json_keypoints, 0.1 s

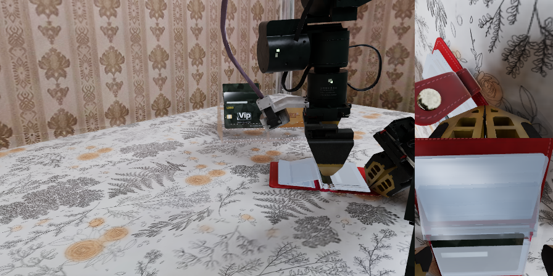R 239 47 38, -4 -5 -100, 57 -82 2, 93. L 156 37 13, 61 -13 -78, -76 17 -62, 0. Camera -8 536 228, 69 -65 -30, -69 -73 0
{"right": {"points": [243.4, 53.1, 157.9, 207.1, 93.5, 36.9, 271.4, 0.4, 39.4]}, "left": {"points": [83.2, 52.5, 106.9, 148.8, 38.7, 6.8, 164.1, 35.3, 19.3]}}

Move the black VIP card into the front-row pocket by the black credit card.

{"right": {"points": [242.5, 57.8, 149.7, 209.4, 103.9, 29.6, 273.2, 9.7, 29.7]}, "left": {"points": [83.7, 55.8, 100.6, 147.7, 44.6, -0.8, 163.1, 41.0, 11.3]}}
